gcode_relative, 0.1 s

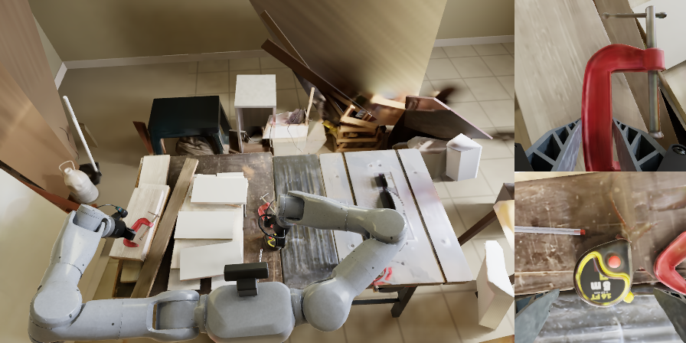R 329 -113 72, 1 17 -99, 99 -11 -1, 82. L 349 450 149, 28 -18 -94, -52 -86 1, 26. Camera -184 -30 1271, 57 -2 -82, -6 -100 -2

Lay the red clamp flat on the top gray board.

T1 G91 G1 X0.2 Y-0.5 Z0.2
T2 G91 G1 X-3.2 Y11.3 Z-0.8 A0.0 B0.1 C0.4 S10.7
